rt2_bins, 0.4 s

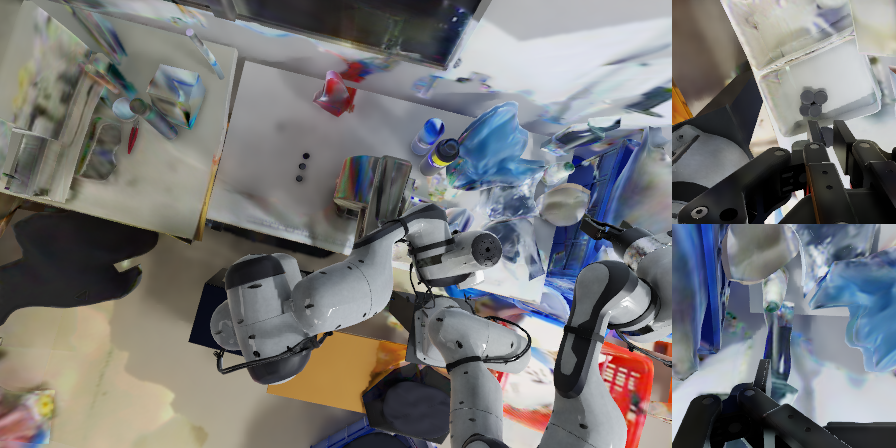R 341 -473 374, 49 0 -87, 0 100 1, 88. L 206 -153 181, -1 1 -100, 94 -35 -1, 14. Camera 145 144 1326, 8 1 -100, 18 -98 0

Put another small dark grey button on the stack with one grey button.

0 128 128 128 128 128 128 0 127 127 132 128 128 128 255
